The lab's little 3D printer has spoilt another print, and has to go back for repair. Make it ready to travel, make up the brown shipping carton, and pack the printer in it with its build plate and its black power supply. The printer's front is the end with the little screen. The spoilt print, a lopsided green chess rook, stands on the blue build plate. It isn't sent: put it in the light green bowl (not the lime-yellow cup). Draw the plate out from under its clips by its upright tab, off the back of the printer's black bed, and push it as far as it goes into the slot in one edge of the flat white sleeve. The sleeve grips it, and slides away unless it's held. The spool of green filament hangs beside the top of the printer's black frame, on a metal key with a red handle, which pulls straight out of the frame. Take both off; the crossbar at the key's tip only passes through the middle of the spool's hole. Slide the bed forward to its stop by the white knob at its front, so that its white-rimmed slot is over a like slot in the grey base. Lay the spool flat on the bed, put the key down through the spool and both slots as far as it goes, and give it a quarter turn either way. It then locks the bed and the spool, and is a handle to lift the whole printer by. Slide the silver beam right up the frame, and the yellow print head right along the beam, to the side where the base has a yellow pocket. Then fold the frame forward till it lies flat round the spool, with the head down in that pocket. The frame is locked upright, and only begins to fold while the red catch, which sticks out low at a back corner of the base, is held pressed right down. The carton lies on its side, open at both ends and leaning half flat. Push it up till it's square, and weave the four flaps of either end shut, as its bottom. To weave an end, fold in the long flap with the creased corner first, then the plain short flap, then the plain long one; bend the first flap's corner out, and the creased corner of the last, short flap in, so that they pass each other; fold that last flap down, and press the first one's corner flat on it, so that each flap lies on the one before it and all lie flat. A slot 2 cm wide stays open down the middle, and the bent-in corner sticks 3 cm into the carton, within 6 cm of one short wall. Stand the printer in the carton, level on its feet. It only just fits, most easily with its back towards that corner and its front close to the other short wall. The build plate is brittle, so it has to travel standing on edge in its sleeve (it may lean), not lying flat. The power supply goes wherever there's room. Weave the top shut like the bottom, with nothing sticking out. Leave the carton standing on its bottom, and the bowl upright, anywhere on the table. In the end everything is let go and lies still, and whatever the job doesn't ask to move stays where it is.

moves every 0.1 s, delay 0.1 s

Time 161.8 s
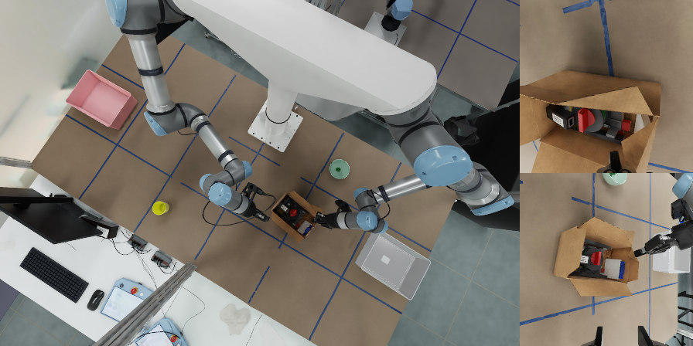C583 R506756231556577468567436463042 L569798225446584491572540443000

L465499495497504479500
L466512495498504480500
L468520495498503481500
L471530496498503484500
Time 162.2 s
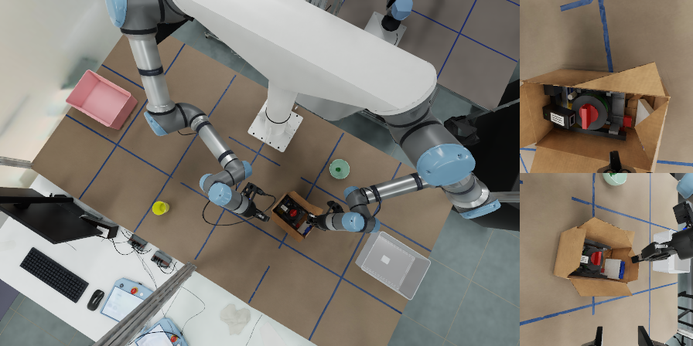C583 R506756231556577468567436463042 L560797223462592491576525440000

L473537497498503485500
L479540496498502489500
L483541496499501492500
L492528493499501495500
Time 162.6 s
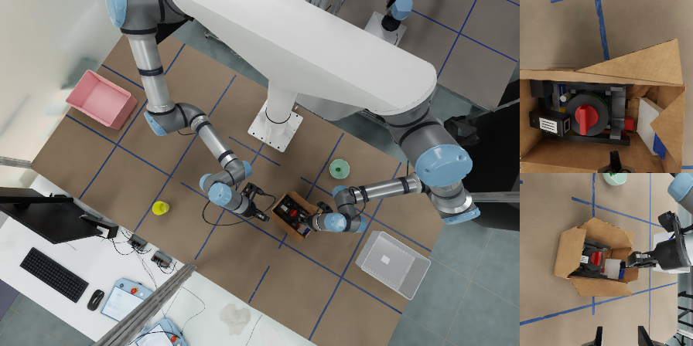C583 R506756231556577468567436463042 L554803222472596490577516438000

L500516491500501497500
L511496486
L520480481
L527472476
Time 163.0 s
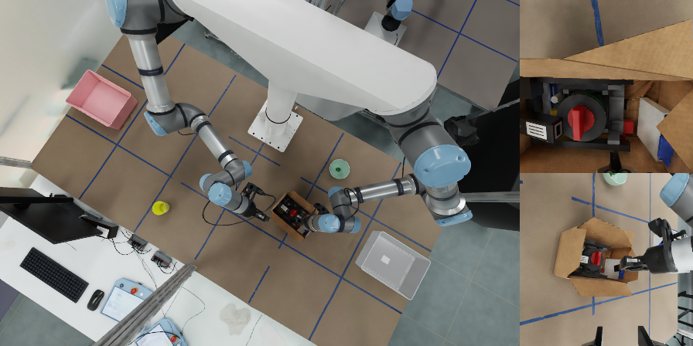C583 R506756231556577468567436463042 L553809220476597490577513437000

L531468474
L532472474
L532476475
L527483479
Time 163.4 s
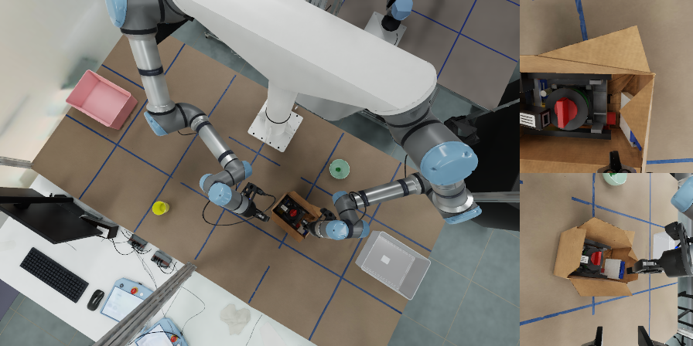C583 R506756231556577468567436463042 L560802213476597490577513437000

L522487483
L514483492
L507477500
L508477510500500501500
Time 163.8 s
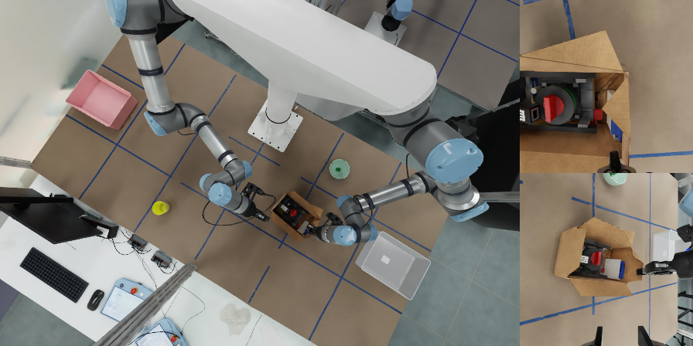C583 R506756231556577468567436463042 L565799209476597490577513437000

L511479519501500502500
L524486535502500504500
L536493548503499507500
L544498559504499508500
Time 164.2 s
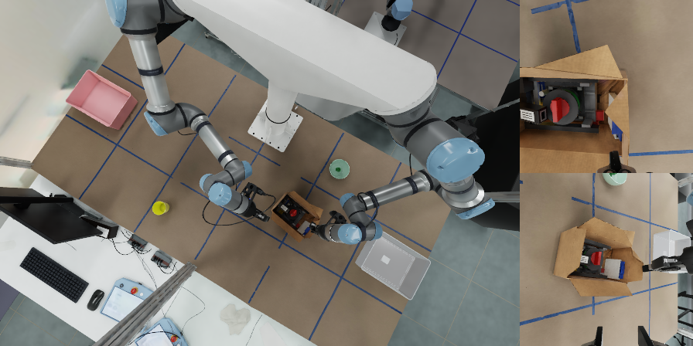C583 R506756231556577468567436463042 L568794213475596491577514438000

L549501565505499510500
L543503558504500509500
L536505550504500507500
L522512535503500505500
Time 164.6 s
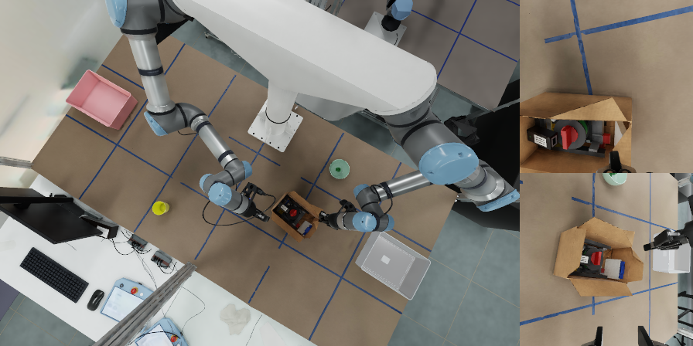C583 R506756231556577468567436463042 L578794227468594494576522439000

L511520524502500503500
L505527520
L504533519
L500536518
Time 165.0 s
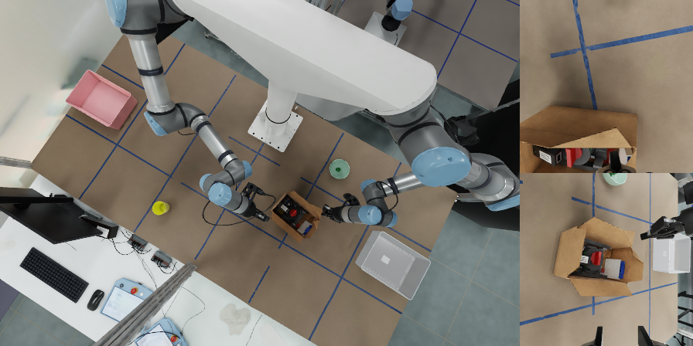C583 R506756231556577468567436463042 L582797234465593496575526439000

L497537517
L495532513
L492526509
L497509507
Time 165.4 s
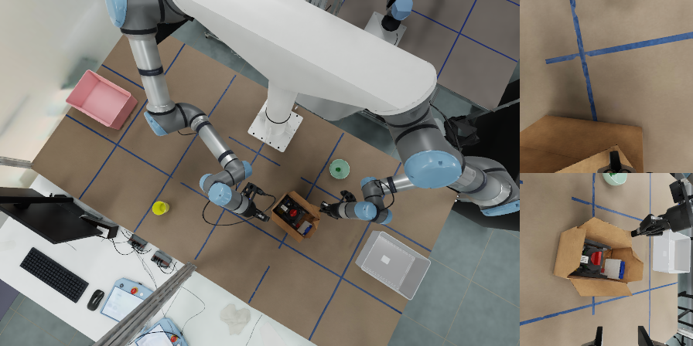C583 R506756231556577468567436463042 L581806238464593496575526439000

L503494505
L506486504
L508482504
L507486503
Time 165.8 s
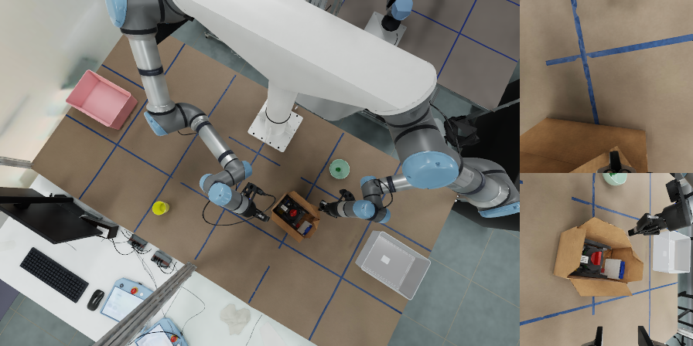C583 R506756231556577468567436463042 L581808240464593496575526439000

L505490502
L503494501
L502497501
L502498500
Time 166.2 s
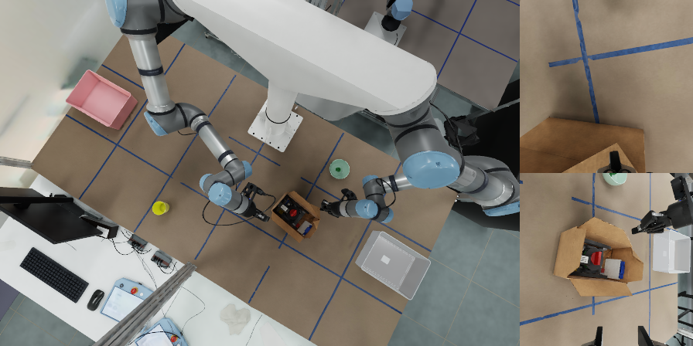C583 R506756231556577468567436463042 L582804240464593496575526439000

hold
hold
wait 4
L497492509496500499500
L495484517493499498500
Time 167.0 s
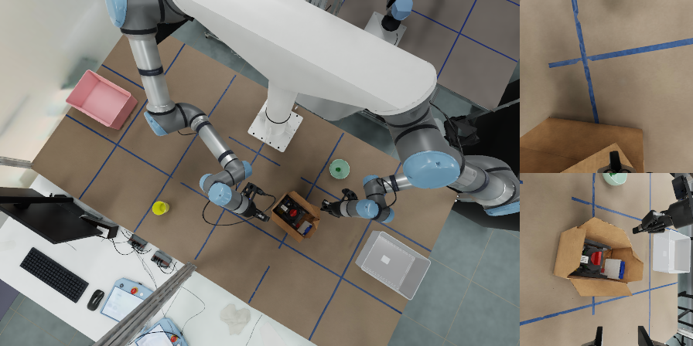C583 R506756231556577468567436463042 L583804240464593496575526439000

L486478528488499497500
L477474535484498496500
L466478538482499495500
L457484539482499495500
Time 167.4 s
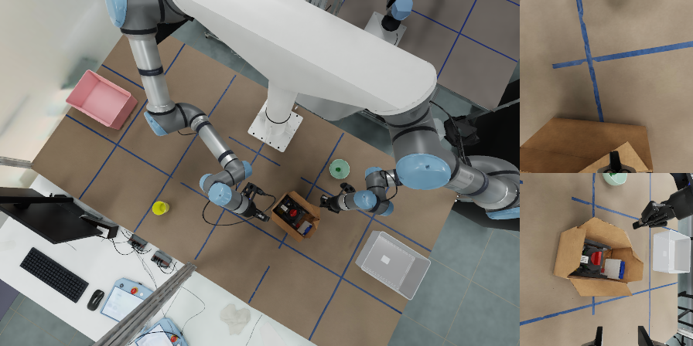C583 R506756231556577468567436463042 L580800246467594487576518438000

L451493536483499495500
L447500533484499496500
L452508524487499497500
L459514517490499498500
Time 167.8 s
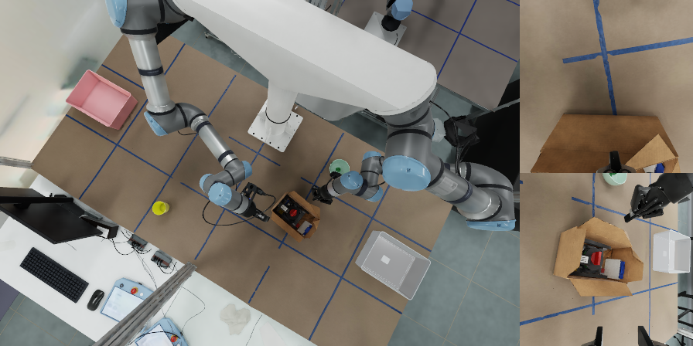C583 R506756231556577468567436463042 L569797254472592474577506437000

L468516506494500499500
L474517498497500499500
L474509484
L471499473
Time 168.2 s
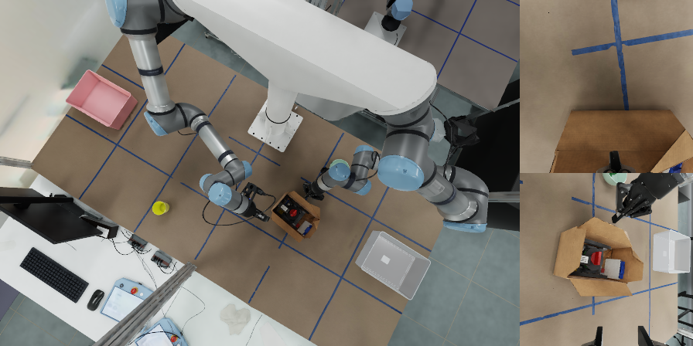C583 R506756231556577468567436463042 L560801256473591468578501437000

L466500464
L463505457
L465516460
L469526464
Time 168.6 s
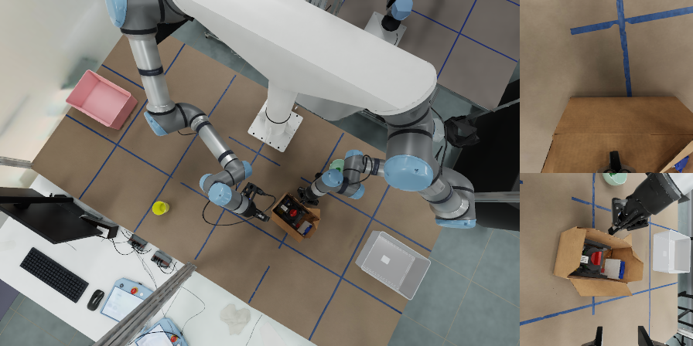C583 R506756231556577468567436463042 L553801249474591467578500437000

L477527473
L484525481
L491508490
L495491497
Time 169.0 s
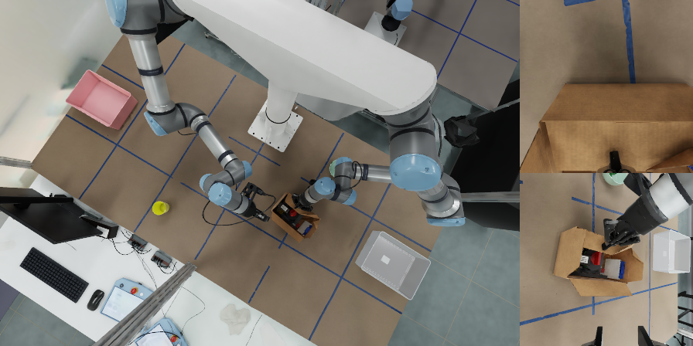C583 R506756231556577468567436463042 L548807242474591467578500437000

L493478503500500498500
L490468507500499496500
L481463511500499493500
L475460514501499491500
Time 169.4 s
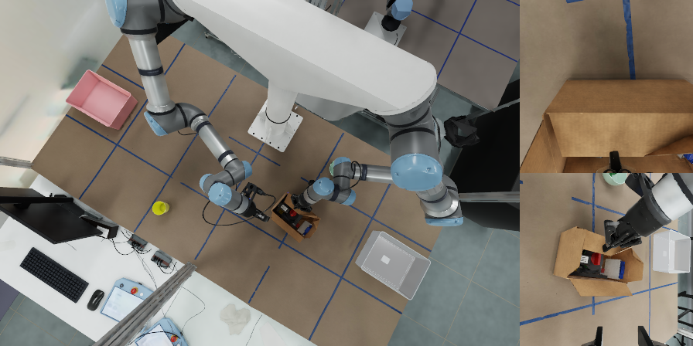C583 R506756231556577468567436463042 L546804241475591467578499437000

L465462518501499487500
L458464521502499484500
L451473524502498482500
L447482526502498480500
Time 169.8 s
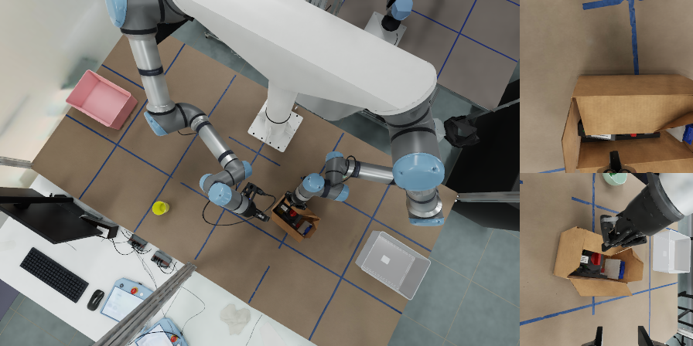C583 R506756231556577468567436463042 L538795245485594468578491438000

L448496526502498480500
L450509524502498481500
L461518517501499485500
L470525512501499488500
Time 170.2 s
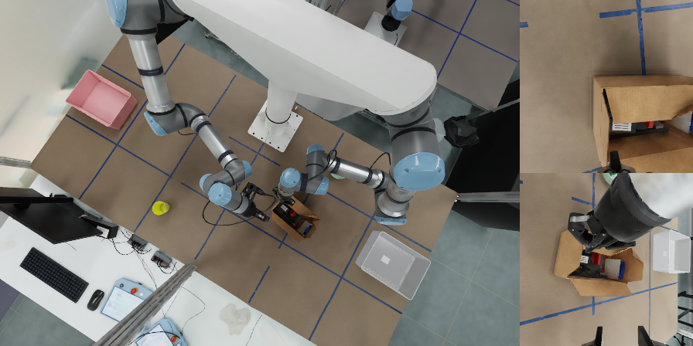C583 R506756231556577468567436463042 L526793250501595470577480439000

L485525502501499493500
L497522494500500496500
L510515486
L520507479
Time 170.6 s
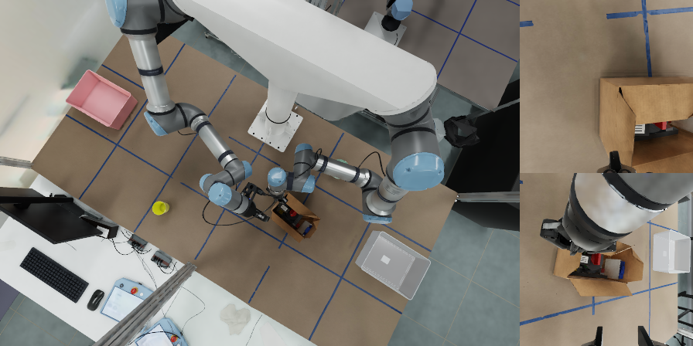C583 R506756231556577468567436463042 L522799252508595470575475439000

L529510472
L535514468
L532522471
L529528475
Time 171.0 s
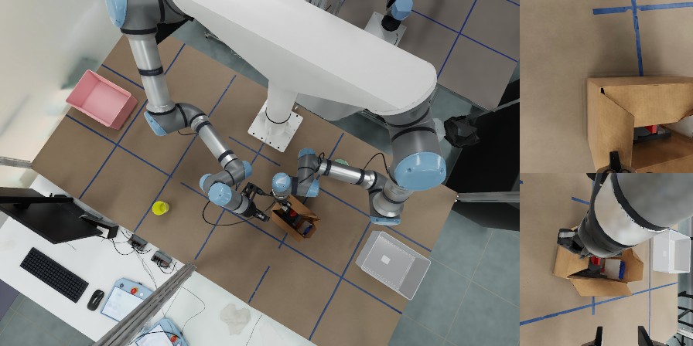C583 R506756231556577468567436463042 L528802246509595470575474439000

L521528482
L515525488
L509518493
L504511496
